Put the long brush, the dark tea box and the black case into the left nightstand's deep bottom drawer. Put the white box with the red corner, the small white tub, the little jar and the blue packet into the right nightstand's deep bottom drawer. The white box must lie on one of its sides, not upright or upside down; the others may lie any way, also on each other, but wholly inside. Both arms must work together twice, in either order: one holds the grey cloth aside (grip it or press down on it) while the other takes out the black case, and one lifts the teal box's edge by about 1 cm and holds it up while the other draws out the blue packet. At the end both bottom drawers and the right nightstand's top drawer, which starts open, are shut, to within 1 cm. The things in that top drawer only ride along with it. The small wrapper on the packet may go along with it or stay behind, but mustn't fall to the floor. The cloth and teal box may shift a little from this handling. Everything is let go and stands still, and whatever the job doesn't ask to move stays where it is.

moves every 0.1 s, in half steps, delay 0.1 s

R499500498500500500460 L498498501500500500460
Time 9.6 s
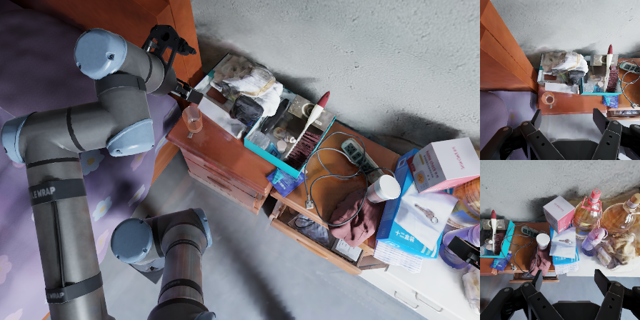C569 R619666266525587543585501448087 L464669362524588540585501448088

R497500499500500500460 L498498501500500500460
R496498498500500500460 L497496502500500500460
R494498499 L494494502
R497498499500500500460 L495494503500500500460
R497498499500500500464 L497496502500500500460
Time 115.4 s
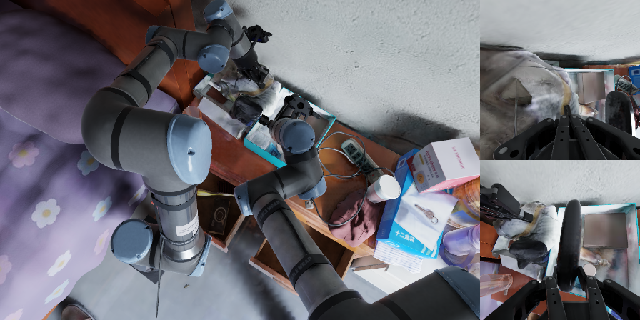C569 R527731367494586551588529461038 L517733408545588486573455448000

L372402502519466533500
L355394496521460536500
L382416495517468530500
L379414493520466530500
L375410488520464530500
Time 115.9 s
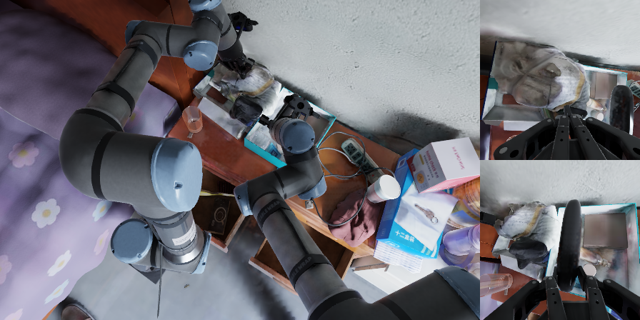C569 R527731367494586551588529461038 L500719409531595500586472458000

L362402482523460532500
L352392474525456534500
L383414478519464526500
L381412475521462525500
L378410467522460526500
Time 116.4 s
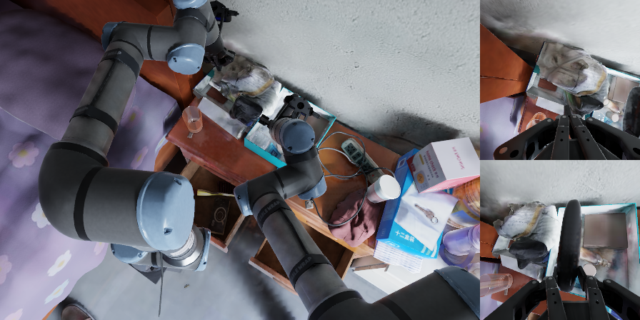C569 R527731367494586551588529461038 L481705406514598515596490474000

L367402460525456527500
L393420467520466523500
L424444475515476516500
L455466486508486509500
L476482492505492504500
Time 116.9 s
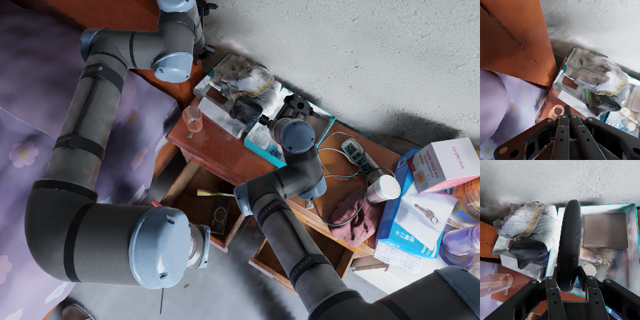C569 R527731367494586551588529461038 L465693402499596526600504491000

L488490496
L493496497
L496498498
hold
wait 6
L487498506
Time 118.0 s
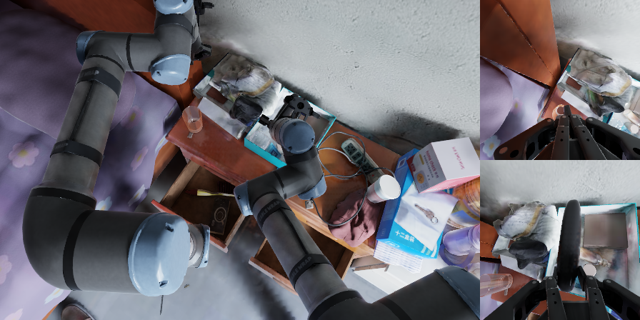C569 R527731367494586551588529461037 L462692401497596528600505494000

L451496520497498499500
L396490539494496499500
L331484555492494498500
L262480563491492497500
L297484551492494498500
L254480543492492495500
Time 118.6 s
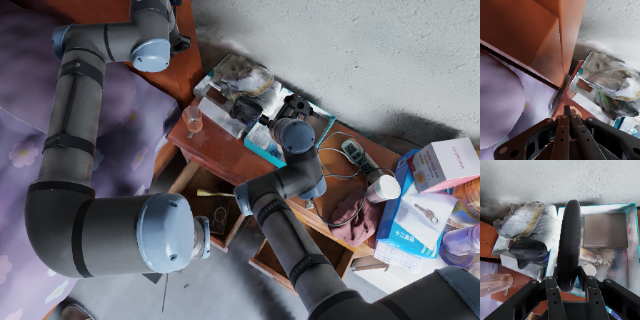C569 R527731367494586551588529461037 L444690407496597525600505496000

L217478526493492493500
L267482515494492494500
L230478499496492493500
L300484494497494495500
L267480475498492494500
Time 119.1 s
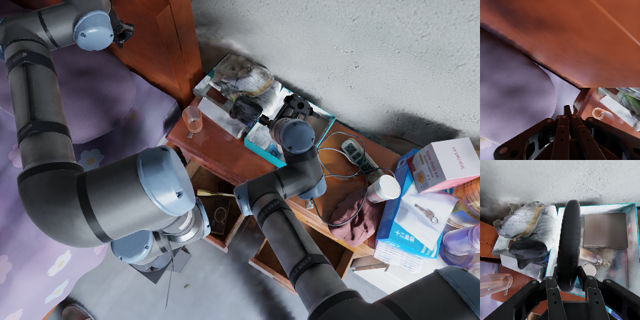C569 R527731367494586551588529461037 L407687411498598522600502501000

L248478456499492491500
L295484459500494493500
L292482447500492493500
L314484442501494494500
L348488449502494496500
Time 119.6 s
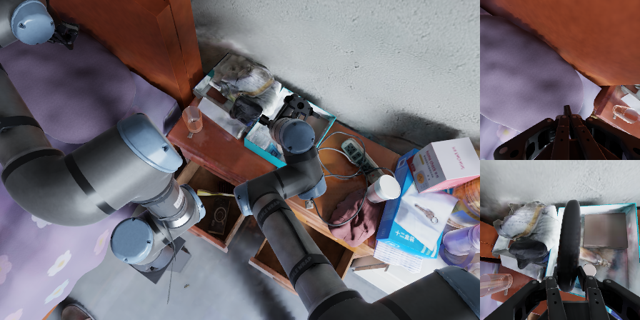C569 R527731367494586551588529461037 L373684406500598521600499505000

L392492463
L434496476
L466498488
L483500496
L493500500
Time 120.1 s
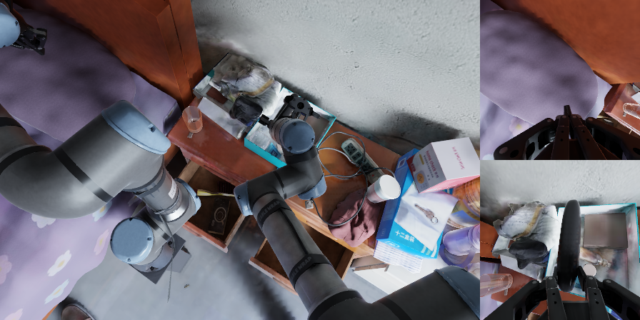C569 R527731367494586551588529461037 L358682400501598522600498507000

hold
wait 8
R498502497
R490508492503494498490
R481516481508490497490
R469526470513482494490
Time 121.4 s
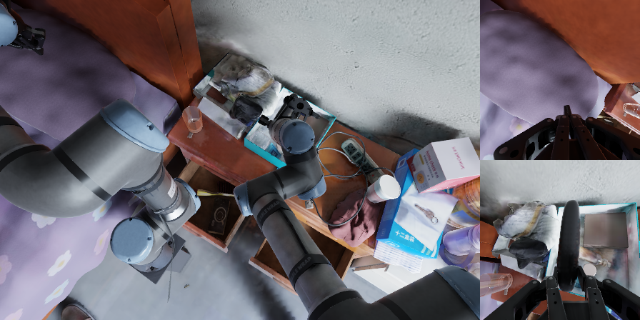C569 R527731367494586551588529462037 L357683400501597522600497507000

R459534455516474492490
R451540439521468489490
R444544422526462488490
R444544406531458485490
R445542390532456484490
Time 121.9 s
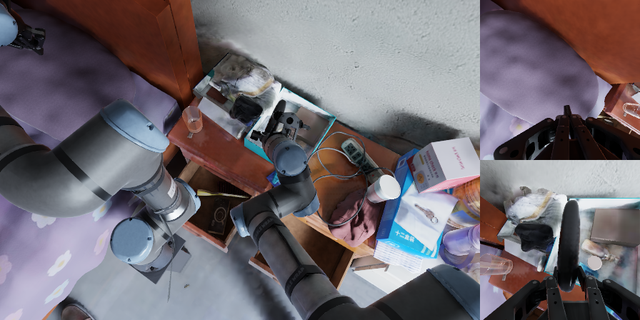C569 R520737360490581558593528477037 L357683400501597522600497507000

R451536377537454483490
R460528364539452482490
R470520355540452481490
R483510349541452483490
R494500347540454484490
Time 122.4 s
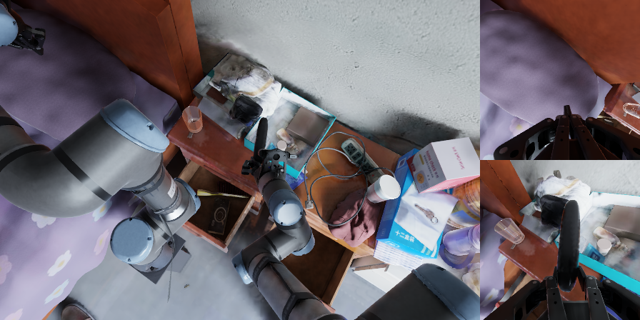C569 R513742341481571568598521505037 L357683400501597522600497507000

R506488351540456484490
R516480356538460485490
R523472366535464487490
R530470381531470489490
R529468398527474490490
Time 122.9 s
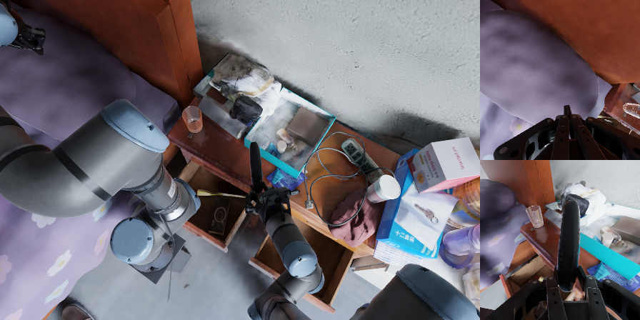C569 R513741319470558576595509530037 L357683400501597522600497507000

R528472418522480493490
R521476441516486495490
R515484461509492496490
R510490479506496498490
R505494490
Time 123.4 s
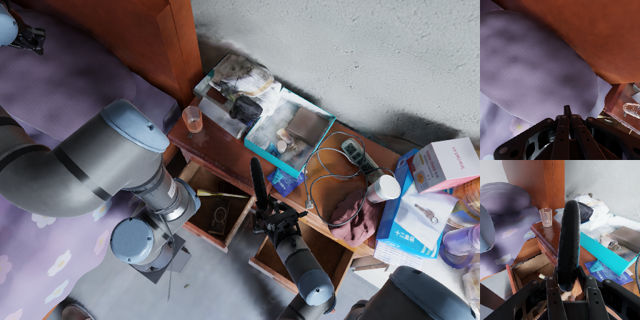C569 R517738308465551578592502540037 L357682400501597522600497507000

R504496495
hold
hold
hold
hold
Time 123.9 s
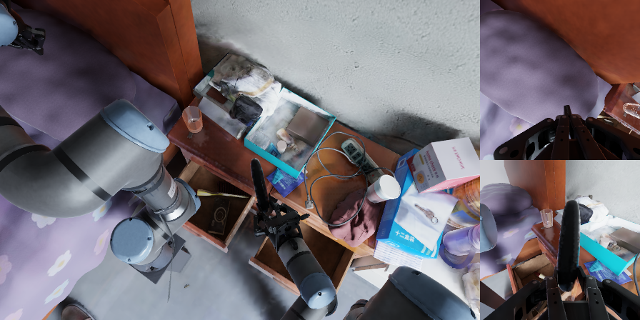C569 R517737307464550579591502541036 L357682400501597522600497507000

R493506504501498497490
R471524514496492491490
R439552530494484483490
R400590548487474473490
R365632564482462464490
R336674575476452459490
R367648560480460465490
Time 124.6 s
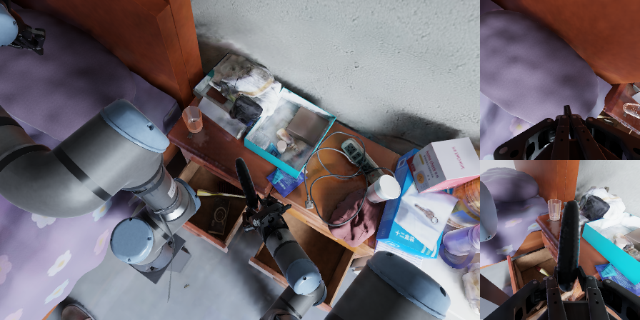C569 R507747312463558573587494549036 L357682400501597522600497507000

R357678562476454463490
R351712561473446462490
R380674547476456470490
R373712547473448470490
R373742539469442470490
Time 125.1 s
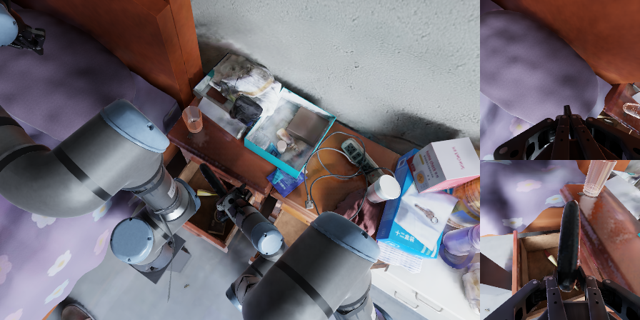C569 R485774321460573555570486570036 L357683400501597522600497507000

R400698529473452477490
R400728522470446476490
R406748513468444480490
R429700508473456484490
R432718499471452488490
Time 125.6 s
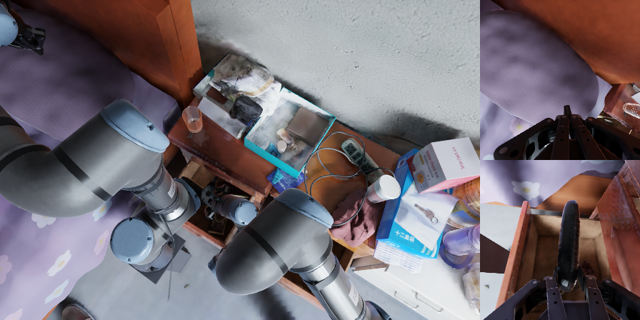C569 R468807326458585531546490588036 L357683400501597522600497507000

R441720490470452491490
R448726482468452492490
R456714476469454496490
R468684476473462499490
R479638478478472500490
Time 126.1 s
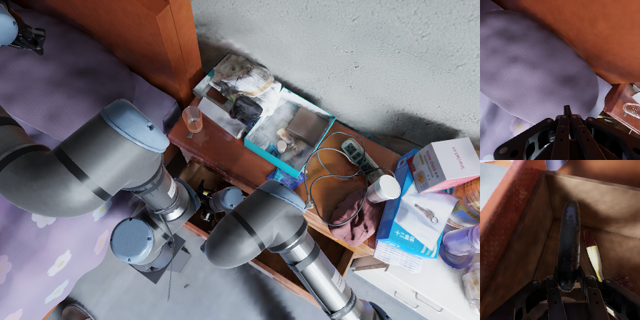C569 R459840325459591507522502598036 L357683400501597522600497507000

R487590484487482501490
R493552490493490500490
R497526495496494500490
R499512498
R500506500
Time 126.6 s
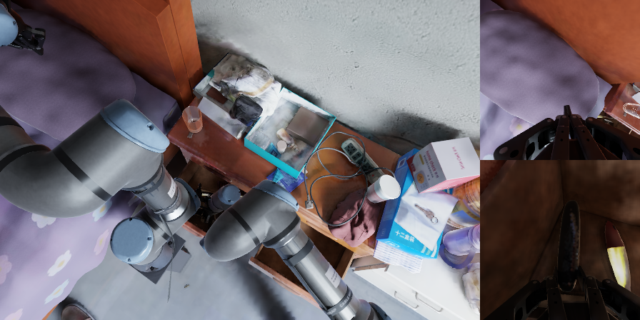C569 R457854322458591497512509599036 L357683400501597522600497507000

R502504499
hold
hold
hold
hold
R502500499500500500516
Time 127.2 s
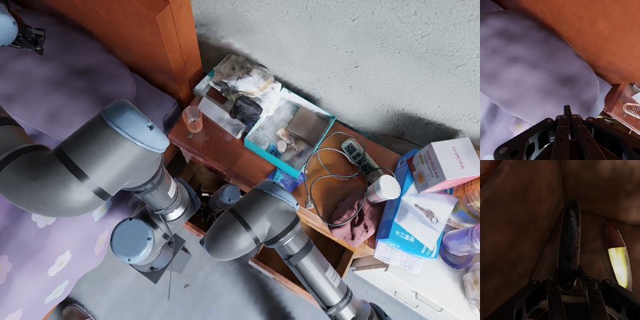C569 R457854322458591496512510599036 L357683400501597522600497507000

R500500500500500500516
R503486501500500500516
R504472500500500500516
R507446500500500500516
R508418505
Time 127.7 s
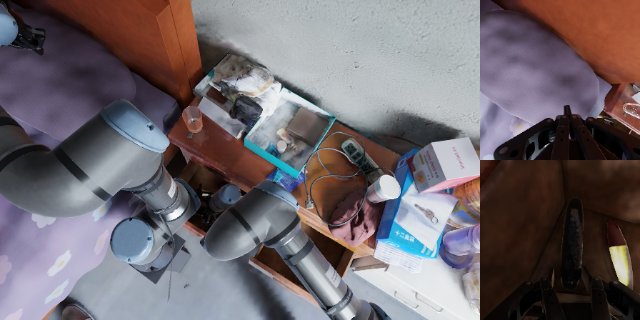C569 R458854322459591496512510599051 L357683400501597522600497507000

R532404494501512502500
R554396484503524501500
R581388471504538502500
R599382462505546504500
R602376448507550503500
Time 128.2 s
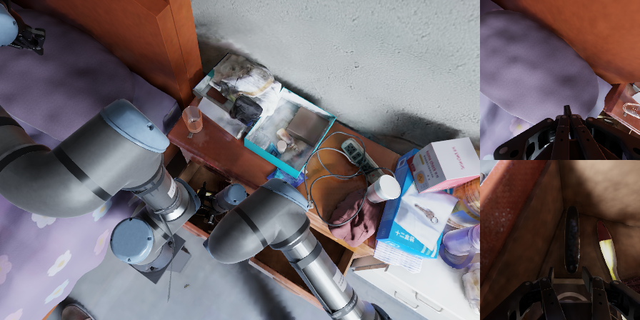C569 R464840320458591499520510598052 L357683400501597522600497507000

R601370435508550502500
R579366416511544495500
R556366399515536490500
R528368384521524481500
R505370375525516476500
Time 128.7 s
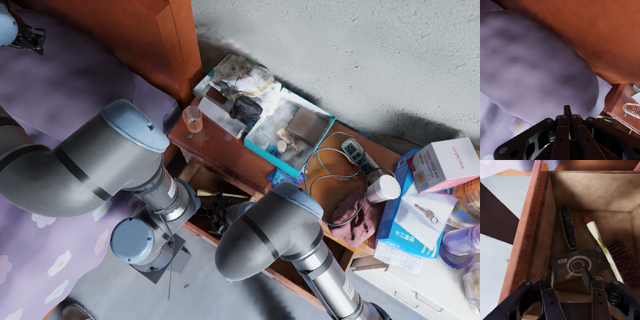C569 R477822309461591513542505591052 L357683400501597522600497507000

R496370372531508475500
R495400403526504481500
R497398404530502483500
R504392407533500485500
R511378400539500487500
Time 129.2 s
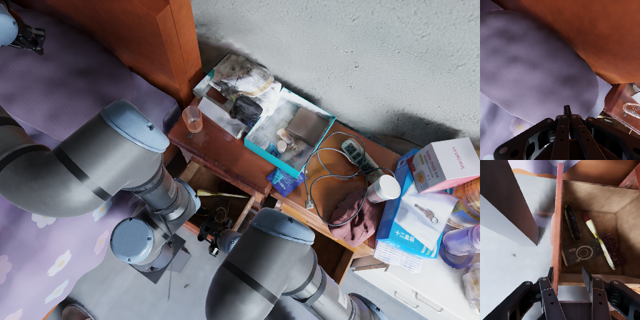C569 R477805291473592527546488588052 L357683400501597522600497507000

R521362400544498491500
R531352404549498495500
R525382429539498498500
R518416455529498500500
R511450476517498501500
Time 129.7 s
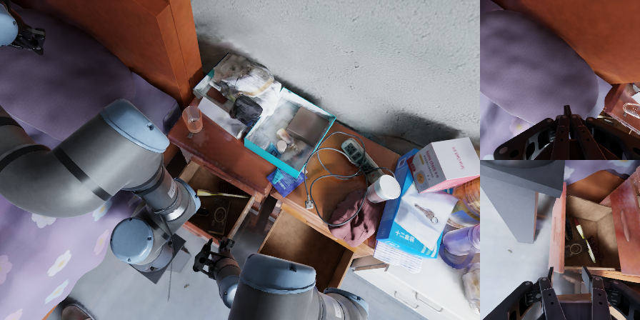C569 R480787277478586545544467584052 L357683400501597522600497507000

R503472491508500502500
R501486497
R499492498
R500494500
R498494501
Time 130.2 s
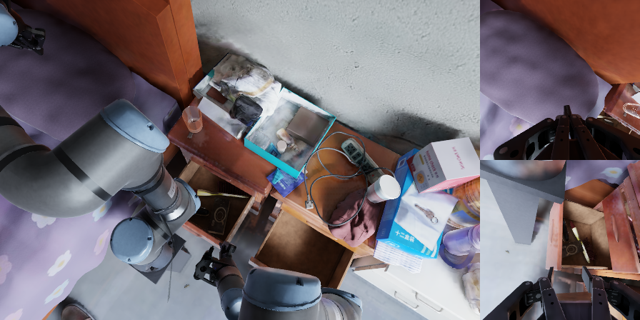C569 R481782275477584550544463582052 L357683400501597522600497507000

R498496501
R498496501
R498496501
R498496501
R498496501
R498496501
R498496501
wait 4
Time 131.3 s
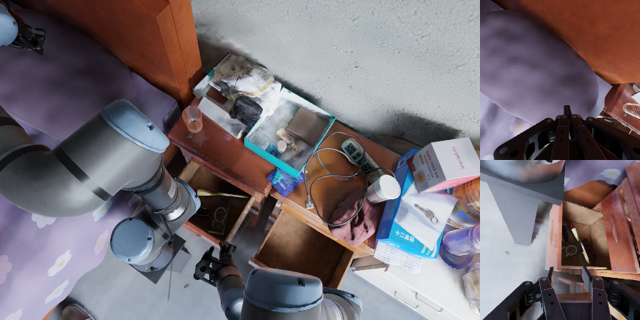C569 R481782275477583550544463582052 L357683400501597522600497507000

hold
R497506499
R486522504502506499500
R472544509506512498500
R457574514511520498500
R446604516514526500500
R440630518519532500500
R443654515523534502500
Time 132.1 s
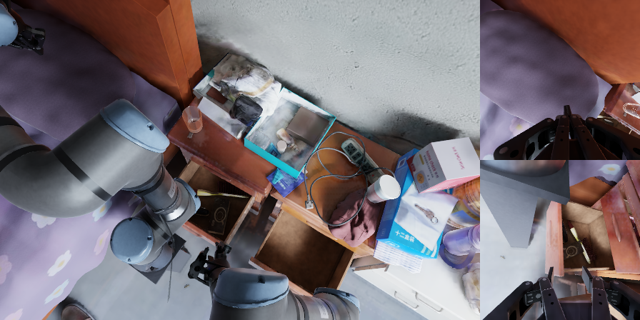C569 R476789276481582555550460577052 L357682400501597522600497507000

R451668513527534504500
R462676508529534508500
R479672504530530509500
R491660501528526510500
R503636501525520510500
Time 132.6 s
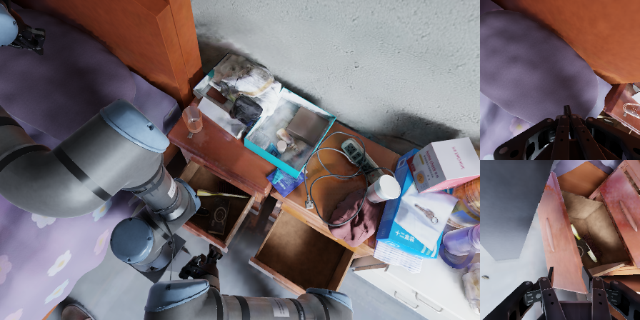C569 R469813278490573568563452561052 L357682400501597522600497507000

R507602500520514509500
R507568500513508506500
R506540501507504503500
R504522500
R503512501
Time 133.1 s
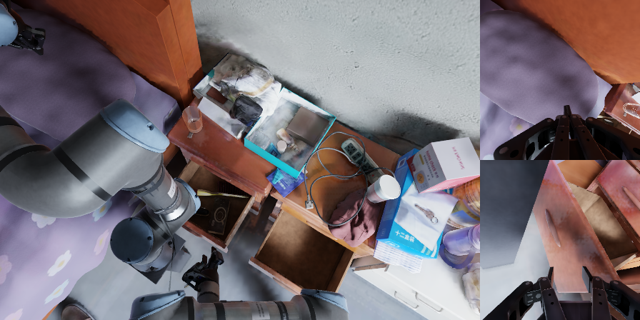C569 R470828278492566575569450552052 L357682400501597522600497507000

R502506499
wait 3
R503504512501506502500
R511508543499518510500
R524510592498538518500
R542510646498558530500
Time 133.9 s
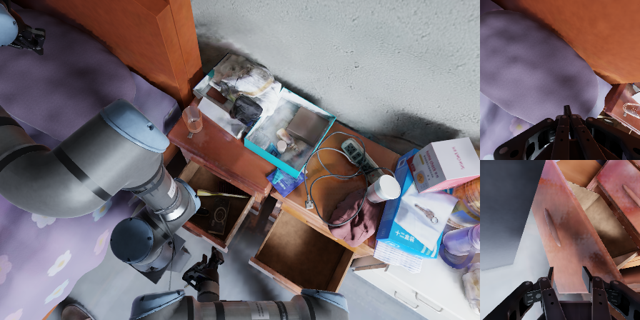C569 R470829280493566575571451550052 L357682400501597522600497507000

R565506699497578540500
R591498739500590548500
R578496695501572538500
R599488708502574539500
R613480703505572537500
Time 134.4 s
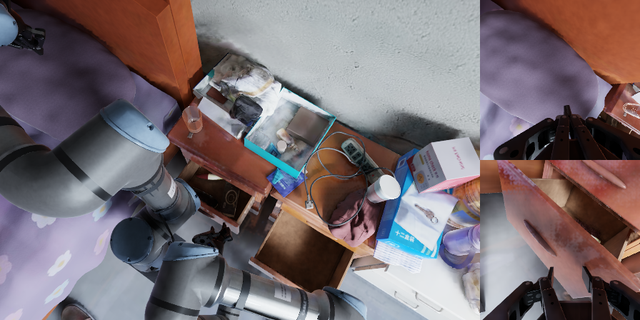C569 R479830307509566574592466519052 L357682400501597522600497507000

R620476696507568536500
R608476663507558529500
R578482614506540520500
R549488568503524512500
R527492538503512508500
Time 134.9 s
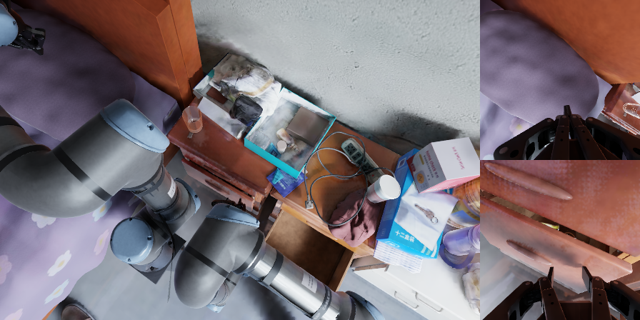C569 R494827333521567571598482488052 L357682400501597522600497507000

R512496518500506504500
R507496510
R502496506
R500498504
hold
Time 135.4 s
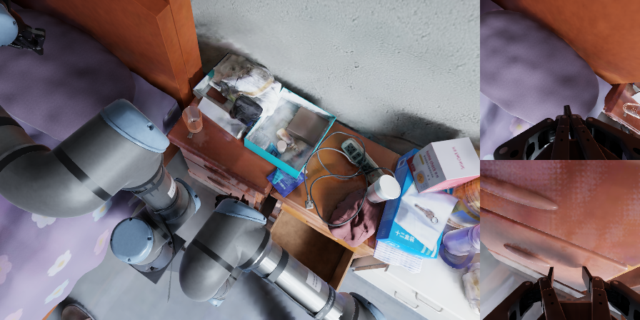C569 R497827336522567571597484484052 L357682400501597522600497507000

hold
R497492502
R487474499499504506500
R474446493499506513500
R459412484499510520500
R447380473497514525500
R442350459495518532500
R444326443493522538500
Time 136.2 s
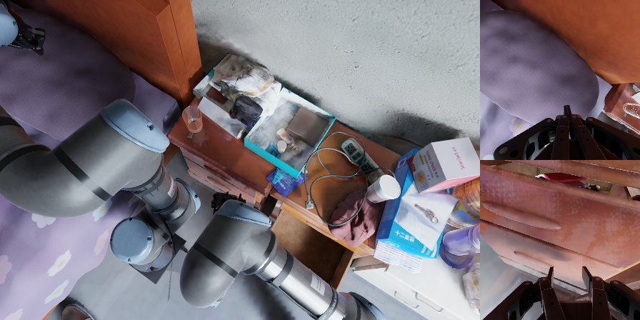C569 R492817334520569570598491481052 L357682400501597522600497507000

R452310426493526540500
R467302409492530543500
R485304396491532544500
R504312385489534545500
R523328378488534544500
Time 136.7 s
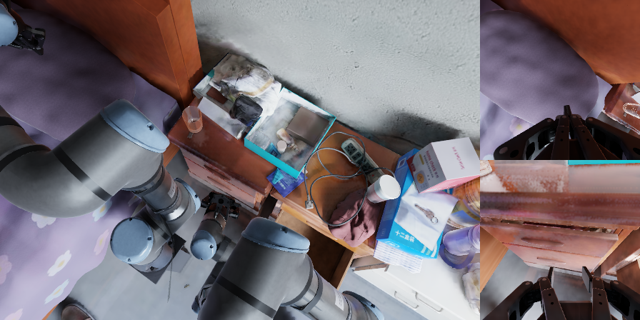C569 R486789323515575565594510467052 L357682400501597522600497507000

R540348374488534541500
R551370376489534538500
R559394385488532534500
R558418398490528528500
R553440416491524523500
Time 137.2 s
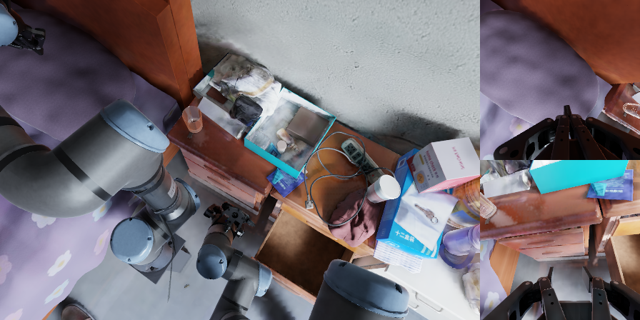C569 R491766306509581558583526450052 L357682400501597522600497507000

R541460438494516516500
R529476460495510510500
R516486477497506507500
R508494487
R503496493
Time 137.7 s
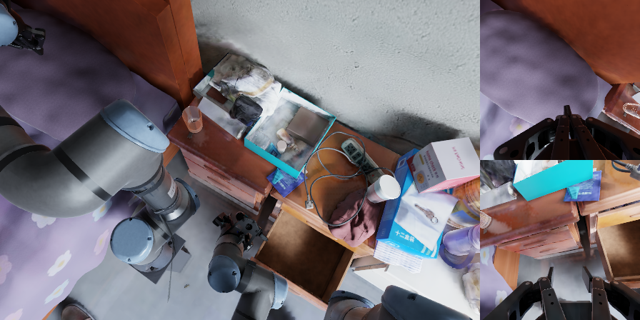C569 R497760297507583555576531443052 L357682400501597522600497507000

R502498496
hold
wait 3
R499500503497500499500
R497498521492500495500
R497494547487498492500
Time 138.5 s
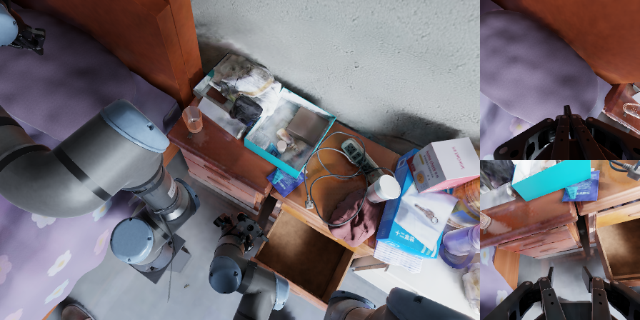C569 R497760296507583555575531442052 L357682400501597522600497507000

R498490582480498487500
R507484617472496482500
R522476652465494482500
R544468681459492484500
R571460705455490486500
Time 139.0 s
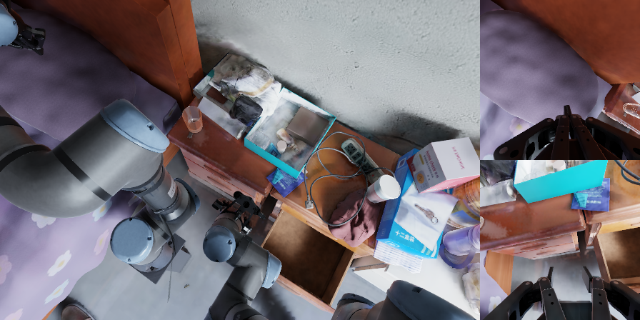C569 R497758309512588545578519441052 L357682400501597522600497507000

R599454719454488492500
R627448722456488498500
R608458671465490501500
R623456661470490505500
R632456645472490509500
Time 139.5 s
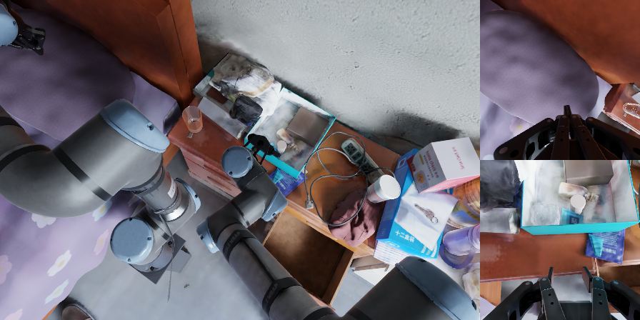C569 R511751340514596525582503443052 L357682400501597522600497507000

R640456636476490511500
R635458620479492511500
R611468590484494508500
R577478560490496507500
R546488534493498504500
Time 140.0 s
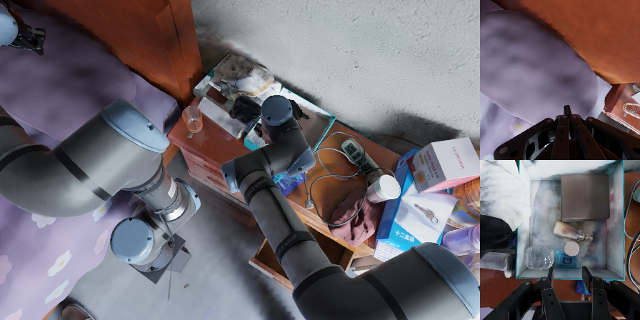C569 R529745358509599513584500446052 L357682400501597522600497507000

R524496518
R511500510
R506502506
R504502502
R502502503
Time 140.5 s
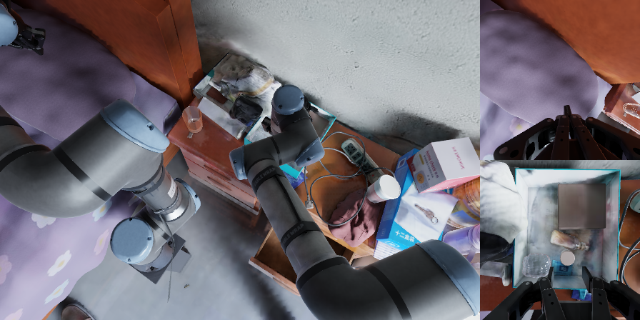C569 R533743361507599511585500447052 L357682400501597522600497507000

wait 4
R504538507
R515608516
R519640519
R519626514
R513590508
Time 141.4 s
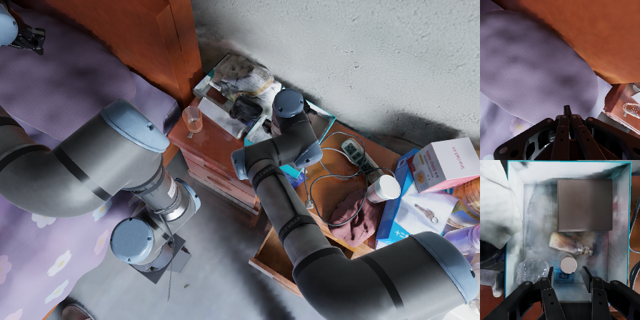C569 R535753364507599511585500447052 L357682400501597522600497507000

R509552503
R504526500
R502512499
hold
R499496498
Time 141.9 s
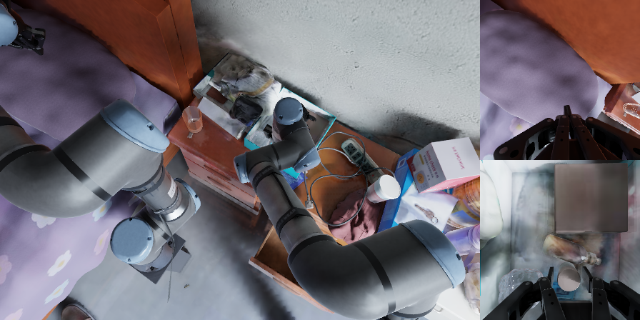C569 R536762364507599511585500447052 L357682400501597522600497507000

R499492498
R499492498
R499492498
R499492498
R499492498
R499492498
R499492498
R500492500
R498494501
R498496501
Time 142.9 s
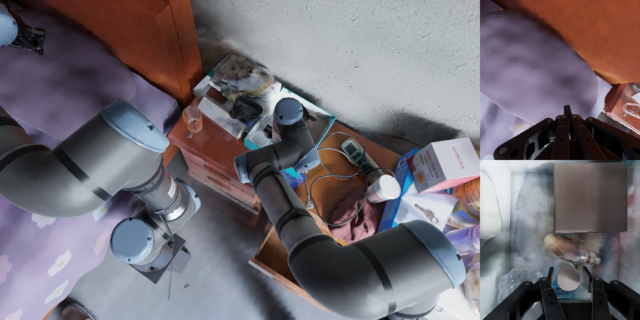C569 R536762364507599511585500447052 L357682400501597522600497507000

hold
hold
hold
R498500501502500499460
R500500500502500499460
R500500500502500499460
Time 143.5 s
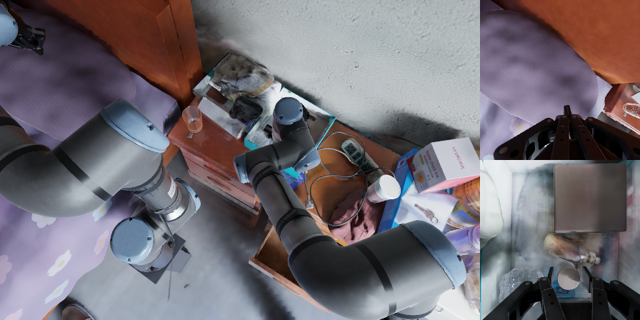C569 R536762364507599511585500447052 L357682400501597522600497507000

hold
R503502501500500500460
R503502501500500500465
R503502501500500500465
R503502501500500500465
